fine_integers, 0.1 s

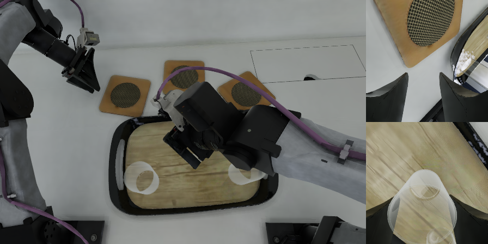R 220 -19 99, 32 42 -85, 80 -60 0, 67. L 412 287 68, -14 -63 -76, -24 -72 65, 43. Camera 72 1 576, 40 1 -92, 1 -100 -1
22013,-1928,9914,-25131,-12506,-7142,6733,41211,28687,6780,24092,-3648,-673,4295

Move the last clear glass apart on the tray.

27308,-1493,11567,-25594,-11190,-7994,5525,41622,28681,6262,24064,-3553,-750,4274
